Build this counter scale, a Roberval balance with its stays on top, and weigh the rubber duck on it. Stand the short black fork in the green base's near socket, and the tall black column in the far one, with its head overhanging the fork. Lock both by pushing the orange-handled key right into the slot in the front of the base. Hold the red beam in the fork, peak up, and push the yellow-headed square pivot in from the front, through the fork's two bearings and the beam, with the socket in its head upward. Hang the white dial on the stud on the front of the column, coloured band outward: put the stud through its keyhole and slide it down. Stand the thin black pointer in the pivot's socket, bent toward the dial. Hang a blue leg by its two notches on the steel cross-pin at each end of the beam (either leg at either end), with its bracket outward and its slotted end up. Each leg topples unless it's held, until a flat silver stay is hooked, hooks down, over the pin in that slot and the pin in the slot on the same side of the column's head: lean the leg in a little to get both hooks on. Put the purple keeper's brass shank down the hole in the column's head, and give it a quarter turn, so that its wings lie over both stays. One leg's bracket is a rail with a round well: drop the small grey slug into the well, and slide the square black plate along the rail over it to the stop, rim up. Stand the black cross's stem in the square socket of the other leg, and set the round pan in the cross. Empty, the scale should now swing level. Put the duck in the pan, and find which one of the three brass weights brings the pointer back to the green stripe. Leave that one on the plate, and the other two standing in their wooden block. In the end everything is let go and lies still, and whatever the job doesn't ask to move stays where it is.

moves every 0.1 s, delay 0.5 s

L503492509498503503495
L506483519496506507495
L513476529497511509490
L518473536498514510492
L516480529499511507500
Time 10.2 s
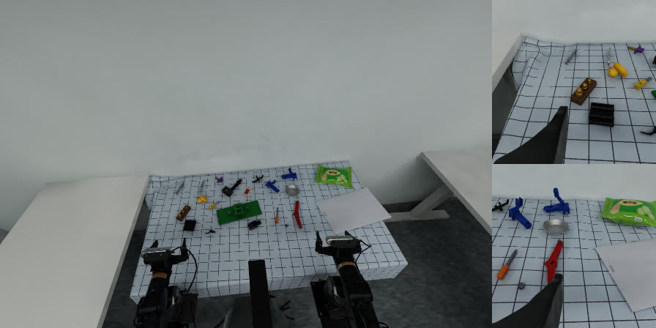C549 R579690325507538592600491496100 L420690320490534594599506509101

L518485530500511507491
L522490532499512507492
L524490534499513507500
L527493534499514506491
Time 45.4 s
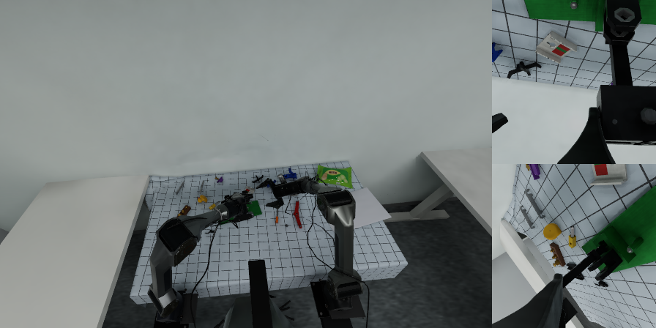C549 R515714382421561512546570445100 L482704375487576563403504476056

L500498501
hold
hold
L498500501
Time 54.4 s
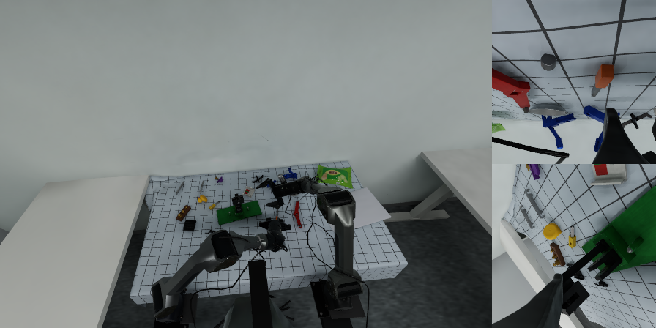C549 R515714382421561512546570445100 L528732359509569572401500513031

L506501498
L505500499
L504499499
L504499499
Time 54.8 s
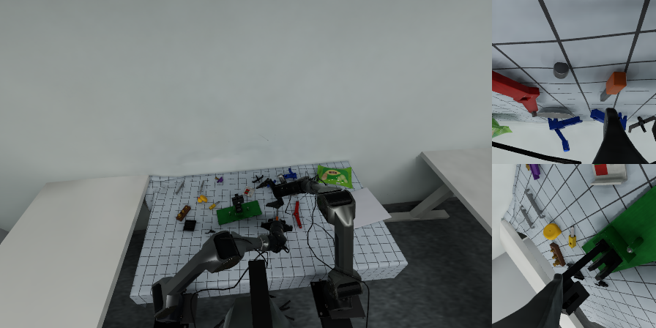C549 R515714382421561512546570445100 L531734358511569572401500515031

L504499499
L503500499
hold
hold
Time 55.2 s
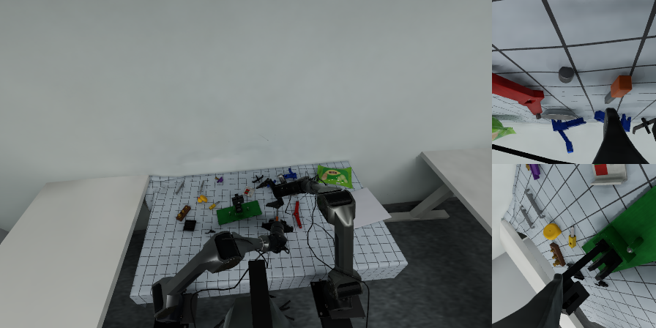C549 R515714382421561512546570445100 L532734358512568572401500517031

hold
hold
L500505507
L501509512500499500500
L500510514
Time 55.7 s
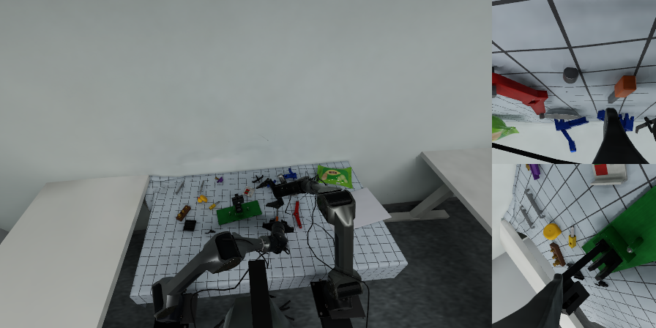C549 R515714382421561512546570445100 L532734358513568572402499518031

L499510515
L498508515
L498507514
L498506512
L498506511
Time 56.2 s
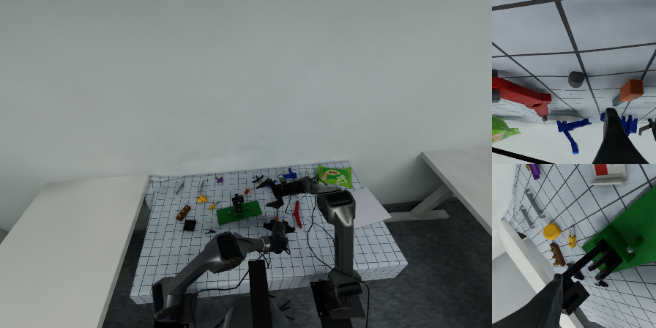C549 R515714382421561512546570445100 L534736359513568572402500518031

L498506510
L498506510
L497504509
L497502507500499501486
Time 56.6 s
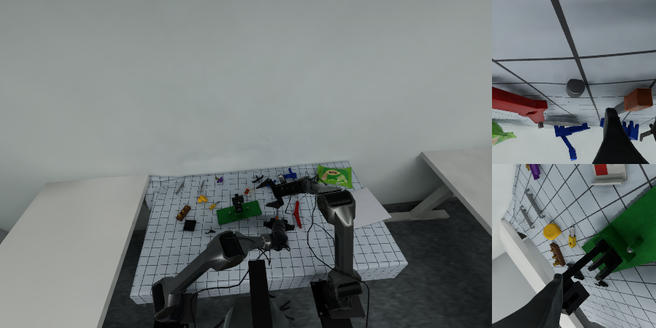C549 R515714382421561512546570445100 L534739362513568572401501517031

L497500505500499501487
L497500504500499501493
L496500504
L495501504
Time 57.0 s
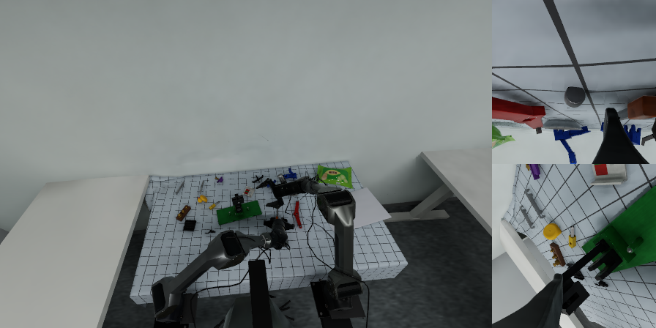C549 R515714382421561512546570445100 L534741364513568572401501517028

L495501503
L496500503500499501493
L498500502500500501493
hold
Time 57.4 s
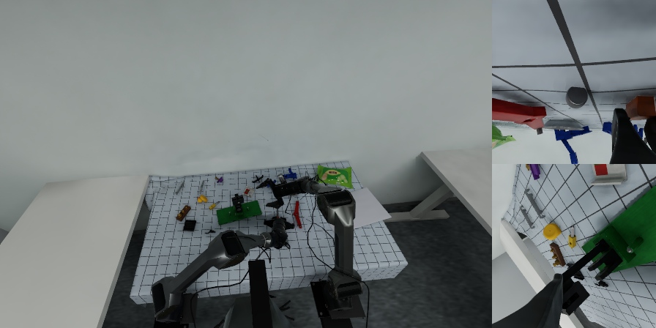C549 R515714382421561512546570445100 L535741365513568572402500518018

hold
hold
hold
L499500500500499500489
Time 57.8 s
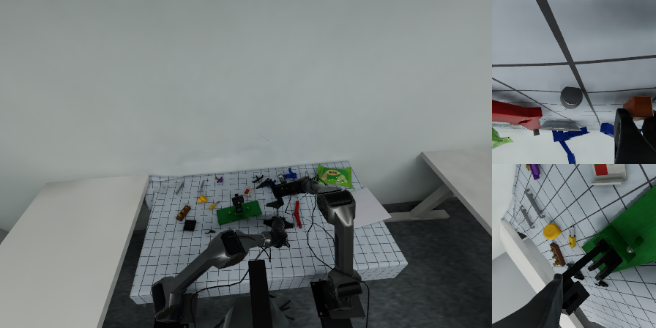C549 R515714382421561512546570445100 L534741366512568572401500517012

L499500500500499500489
L499500500500500500489
hold
hold
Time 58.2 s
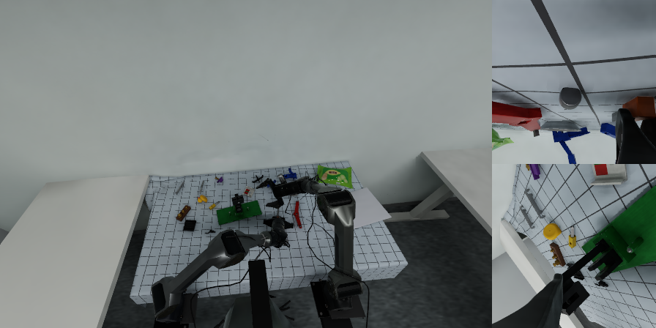C549 R515714382421561512546570445100 L534741366512568572401499517012

hold
hold
hold
hold
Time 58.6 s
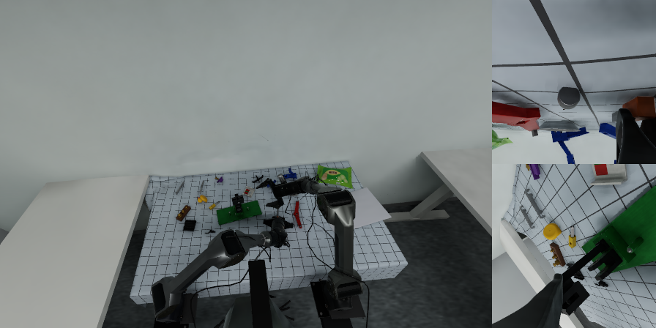C549 R515714382421561512546570445100 L534741366512568572401499517012

L497490498500499500490
L493481497500498499490
L483476493501495498490
L475473491501491497490
L467478488501489496490
L463483487502488497490
L469488488502491497490
L469491486502491498490
L468494485502492499490
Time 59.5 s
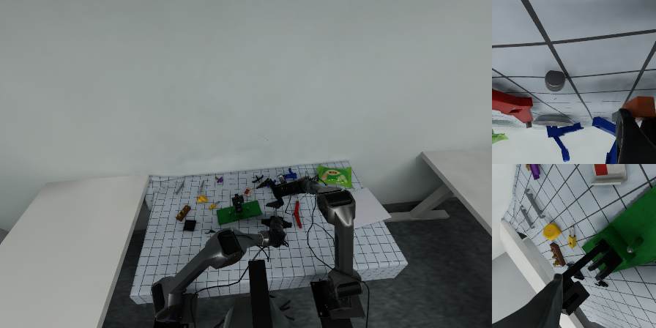C549 R515714382421561512546570445100 L528736364509569572401500512012

L468495485502492499490
L467498485502492500490
L465500484502492500490
L469500486502493500490
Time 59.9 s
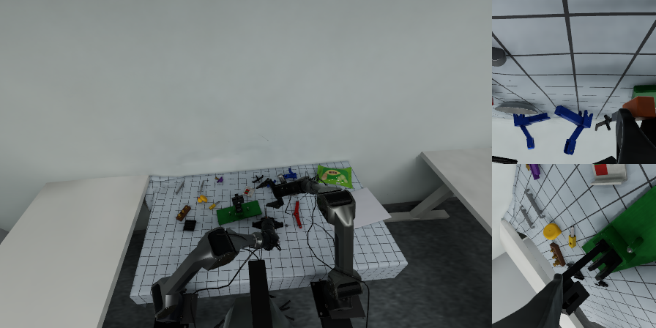C549 R515714382421561512546570445100 L516733360501568573400501501012

L472501487502495500490
L477501489502496501490
L480501490502496501490
L487499493502497500490
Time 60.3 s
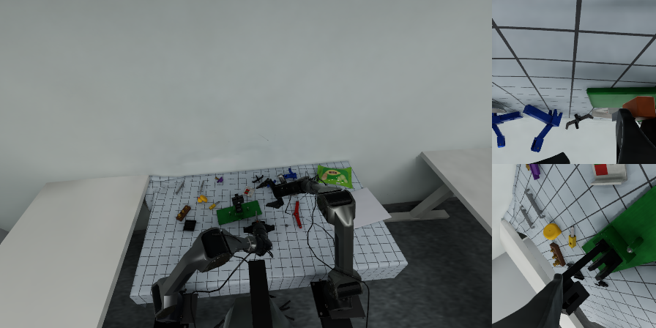C549 R515714382421561512546570445100 L502734354492568573400500490012

L489499496502498500490
L491499498502498500490
L491500499
L492499499
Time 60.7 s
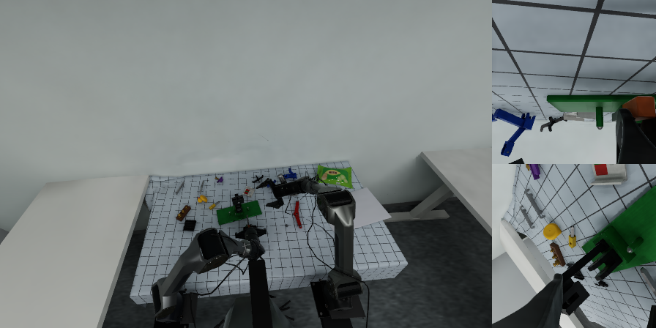C549 R515714382421561512546570445100 L494736351487567573401498485012

L494500502502498500490
L496500505502498500490
L496501507502497500490
L496502508502498500490
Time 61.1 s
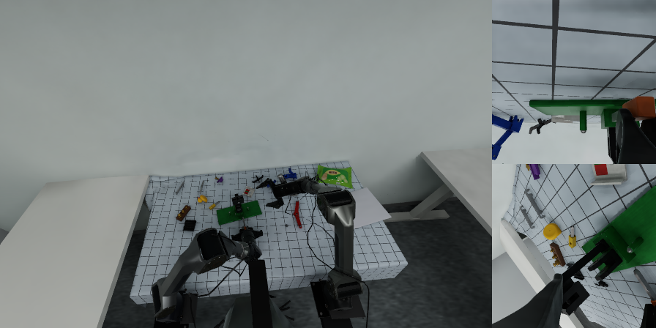C549 R515714382421561512546570445100 L491737350486567573401497483012

L498501506
L501499504
L501499502
L501499502
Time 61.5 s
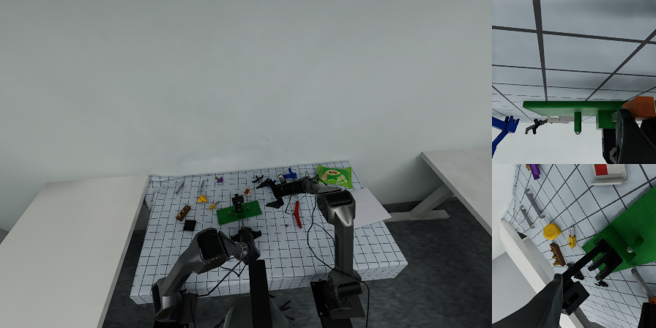C549 R515714382421561512546570445100 L489737350485567573402497482012

L501499502
L502499501
hold
hold
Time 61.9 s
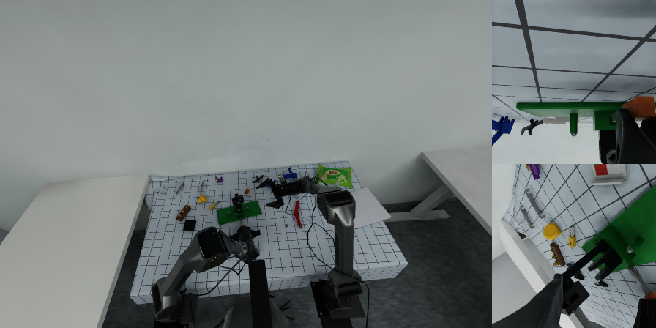C549 R515714382421561512546570445100 L488738351484566573402497482012

hold
hold
L499499501500498499490
L497499503
